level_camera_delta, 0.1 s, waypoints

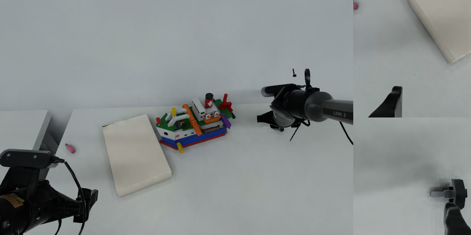R 321 523 462, 36 82 44, 93 -30 -19, 27. L -225 412 186, 8 79 60, 99 -1 -13, 97. Camera 585, -2 73 68, 100 3 0

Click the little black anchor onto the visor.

R508514513501500500499 L500500501500501500501
